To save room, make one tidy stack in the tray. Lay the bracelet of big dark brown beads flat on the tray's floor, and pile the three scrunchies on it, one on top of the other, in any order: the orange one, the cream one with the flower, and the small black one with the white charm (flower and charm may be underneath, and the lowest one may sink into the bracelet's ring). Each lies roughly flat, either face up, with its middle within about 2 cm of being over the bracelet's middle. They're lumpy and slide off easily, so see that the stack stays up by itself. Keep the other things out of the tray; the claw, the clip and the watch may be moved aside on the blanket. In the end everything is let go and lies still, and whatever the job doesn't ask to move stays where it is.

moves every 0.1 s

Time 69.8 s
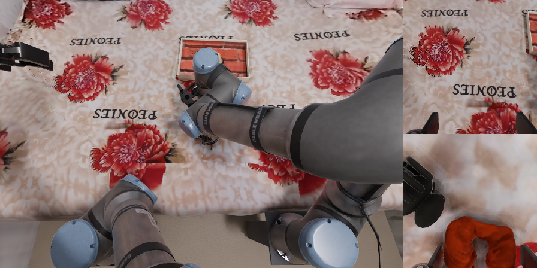C567 R508690358504599510447493585087 L409590325498588547600501503087

R501507500500500500492
R501505500500500500463
R501504500500500500463
R501503500500500500469
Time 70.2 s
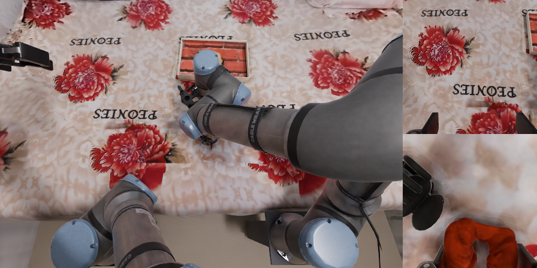C567 R508692358503599511447493585073 L409590325498588547600501503087

R501502500500500500471
R501502500500500500483
R501501500499500499487
R501494499499500499488
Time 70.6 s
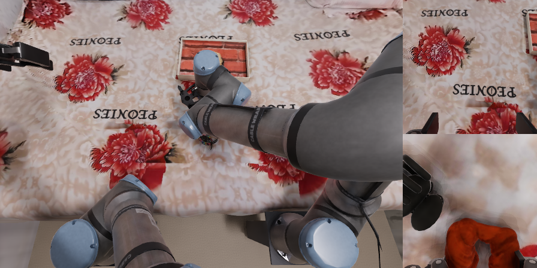C567 R508692358503599511447493584063 L409590325498588547600501503087

R501488499499500499488
R501475503
R501462507
R502453516
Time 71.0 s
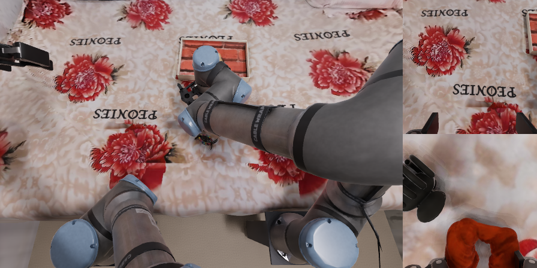C567 R508687358504599510447494585062 L409590325498588547600501503087

R503447524
R503458521
R502470516
R501482509
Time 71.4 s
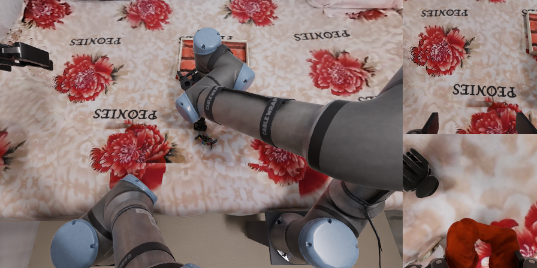C567 R509678363504599510447494585062 L409590325498588547600501503087

R500490505
R500494502
R500496501
R500498500
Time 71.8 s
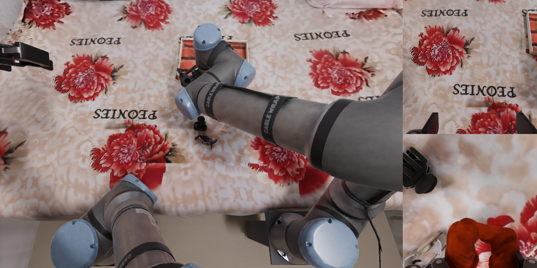C567 R509676364504599510447494585062 L409590325498588547600501503087

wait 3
R499500501500501501490
R499499505500505502490
R498499510500510503490
R497498517500517505490
R496498524499525506490
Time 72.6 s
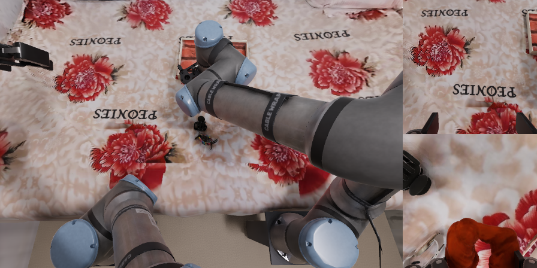C567 R508675366502599510453493588062 L409590325498588547600501503087

R496497531498532508490
R497496538497539509490
R498496544496544510490
R500496549495549511490
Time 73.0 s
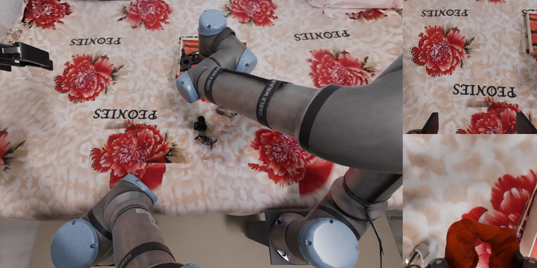C567 R507673374498600508482492598062 L409590325498588547600501503087

R502495553494552512490
R504495556493555512490
R507495558492557512490
R509495560491557512490
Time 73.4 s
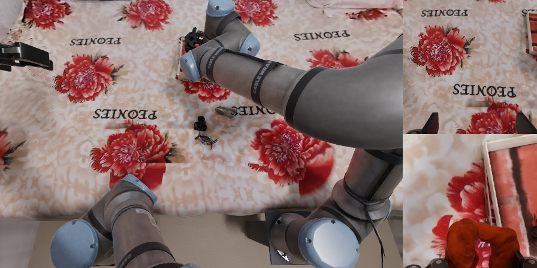C567 R508672388490599505528497596062 L409590325498588547600501503087

R512495560491557512490
R514495559490556512490
R516496556490553512490
R518496553490550511490
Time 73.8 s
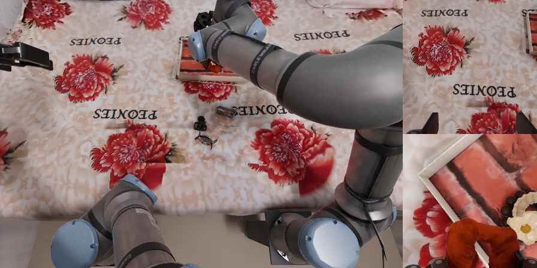C567 R511670402482598504568509573062 L409590325498588547600501503087

R518497548490546510490
R518497543491541509490
R516498536492535508490
R514499529493528506490
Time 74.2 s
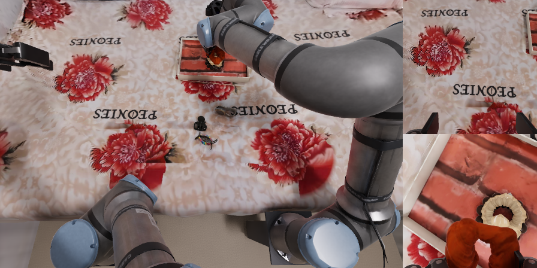C567 R515668412476597504587520544062 L409590325498588547600501503087

R510500521495520505490
R507502513496513503490
R504502508498508501490
R502503504499504501490
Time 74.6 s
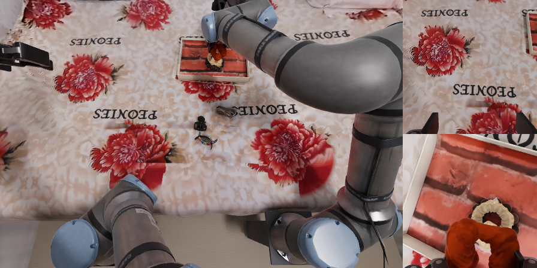C567 R517668416473596505592524532062 L409590325498588547600501503087

R501503502
R500503501
R500503501
R500503500
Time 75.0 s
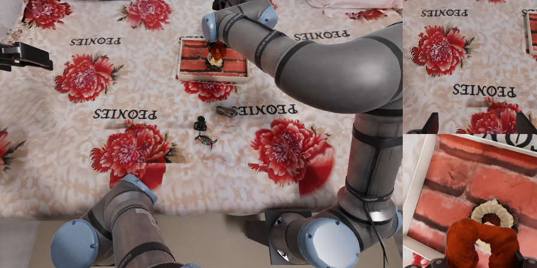C567 R517668417473596505592524531062 L409590325498588547600501503087

R500503500
R500503500
R500502500
R500502499
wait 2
R499505504
R498508509
R496512513501500500490
R496511515
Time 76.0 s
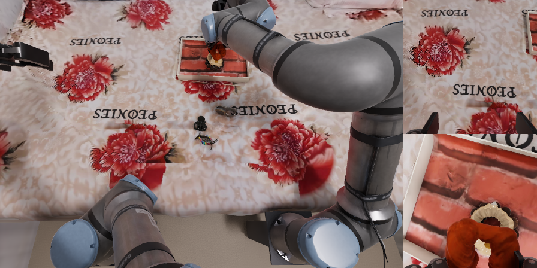C567 R517670418473596505592524531062 L409590325498588547600501503087

R496514515502500501490
R496516515
R496516513
R497516509
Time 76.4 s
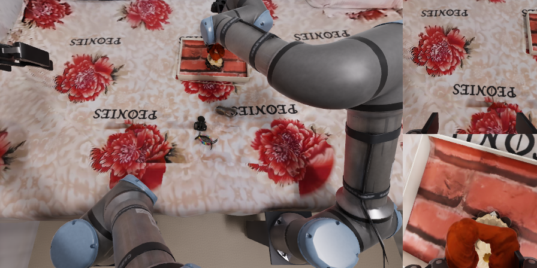C567 R516674422472596506592525531062 L409590325498588547600501503087

R498517506
R499516503
R500516502
R500514501
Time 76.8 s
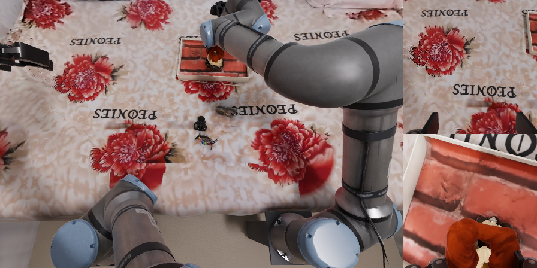C567 R515677423472596507592525531062 L409590325498588547600501503087

R500512500
R500509500
R500507500
R500504500501500500525
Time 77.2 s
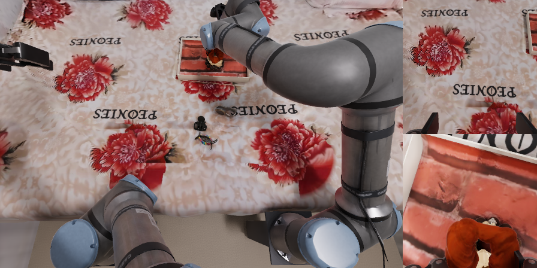C567 R515679423472596507592525531062 L409590325498588547600501503087

R500503500501500500525
R501502500501500500525
R501500500500500500525
R502494499500500499519
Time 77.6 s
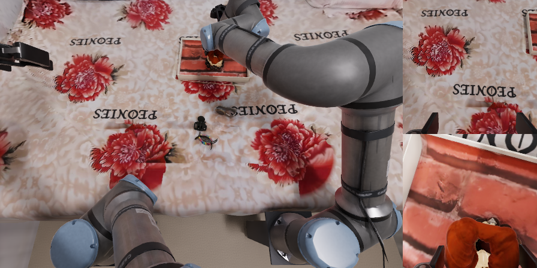C567 R515680423472596507592525531085 L409590325498588547600501503087

R504488499
R507472498
R510456498
R511443498
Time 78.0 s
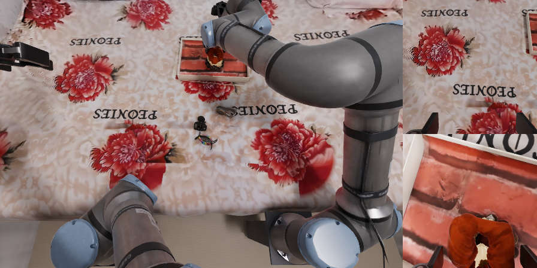C567 R517675422473596507592524531087 L409590325498588547600501503087

R512435497
R509447498
R506462499
R504477499
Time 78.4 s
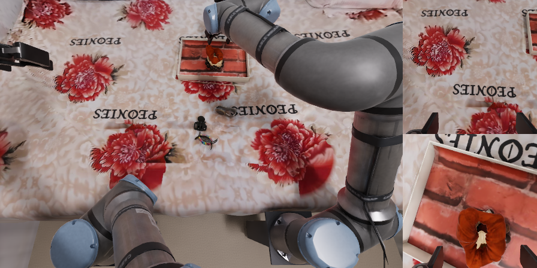C567 R519663422473596507592524531087 L409590325498588547600501503087

R502487500
R501492500
R501494500
R500495500
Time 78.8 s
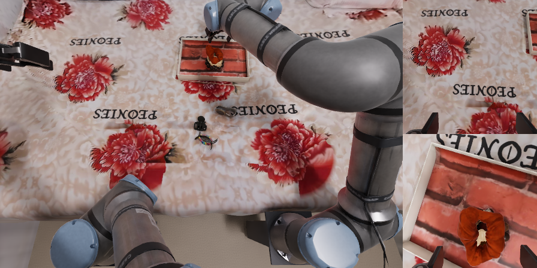C567 R519661422473596507592524531087 L409590325498588547600501503087

R500496500
R500497500
R500498500
hold
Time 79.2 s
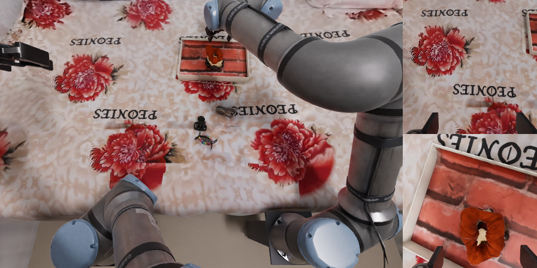C567 R519660422473596507592524531087 L409590325498588547600501503087

hold
hold
hold
hold
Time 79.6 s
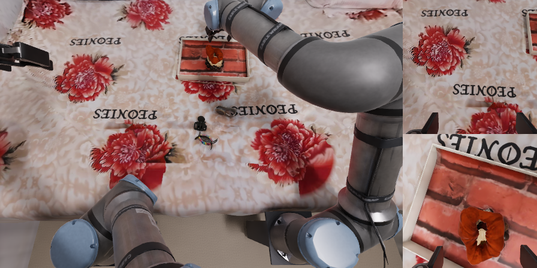C567 R519660422473596507592524531087 L409590325498588547600501503087

hold
hold
hold
hold
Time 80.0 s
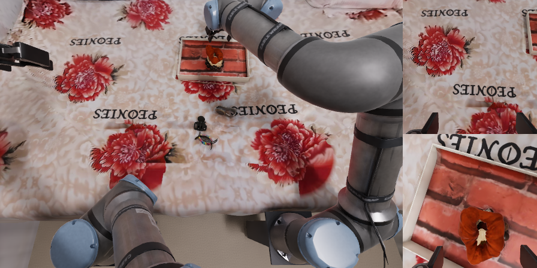C567 R519660422473596507592524531087 L409590325498588547600501503087

hold
hold
hold
hold
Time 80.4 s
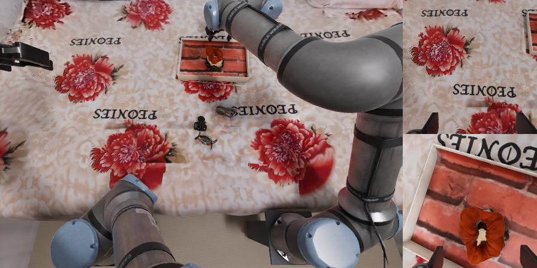C567 R519660422473596507592524531087 L409590325498588547600501503087

done
